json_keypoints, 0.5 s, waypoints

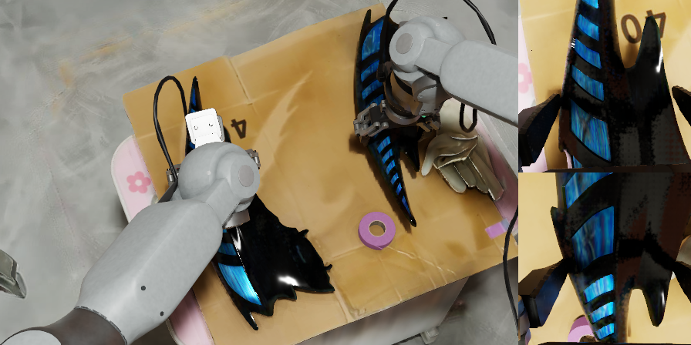R 601 -355 81, 6 -4 -100, -31 -95 2, 86. L 670 -74 78, 45 -11 -88, -18 -98 3, 89. Camera 104 86 1271, 40 -17 -90, -39 -92 0
{"right": {"points": [593.3, -350.7, 200.6, 616.8, -304.9, 80.0, 584.2, -405.5, 81.8]}, "left": {"points": [615.7, -61.4, 184.6, 660.1, -128.2, 79.9, 680.2, -20.8, 76.9]}}

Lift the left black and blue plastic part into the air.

{"right": {"points": [593.0, -350.7, 200.6, 614.9, -309.6, 80.1, 585.6, -400.5, 81.6]}, "left": {"points": [615.6, -61.5, 164.2, 661.2, -123.4, 59.7, 679.3, -26.7, 56.8]}}
